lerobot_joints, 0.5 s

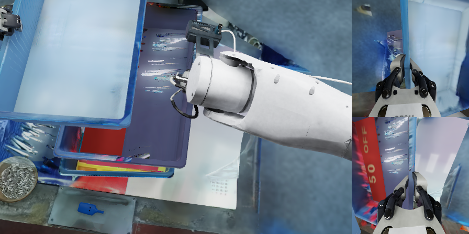R joints 16 -74 -24 -82 69 55 12, 557 -7 187, 50 15 -85, -11 -96 -24, 5. L joints 10 -44 -31 -61 6 7 -76, 627 343 307, 50 -21 -84, -9 -98 19, 5. Camera 178 32 891, 39 -1 -92, -2 -100 0
{"right_j1.pos": 15.5, "right_j2.pos": -74.5, "right_j3.pos": -24.3, "right_j4.pos": -81.6, "right_j5.pos": 68.7, "right_j6.pos": 54.7, "right_j7.pos": 11.6, "right_grip.pos": 4, "left_j1.pos": 9.6, "left_j2.pos": -44.3, "left_j3.pos": -31.1, "left_j4.pos": -61.1, "left_j5.pos": 5.7, "left_j6.pos": 7.0, "left_j7.pos": -75.6, "left_grip.pos": 4}

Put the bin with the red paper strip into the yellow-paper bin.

{"right_j1.pos": 16.7, "right_j2.pos": -80.8, "right_j3.pos": -28.7, "right_j4.pos": -76.1, "right_j5.pos": 73.9, "right_j6.pos": 51.4, "right_j7.pos": 10.6, "right_grip.pos": 0, "left_j1.pos": 9.6, "left_j2.pos": -44.3, "left_j3.pos": -31.1, "left_j4.pos": -61.1, "left_j5.pos": 5.7, "left_j6.pos": 7.0, "left_j7.pos": -75.6, "left_grip.pos": 0}
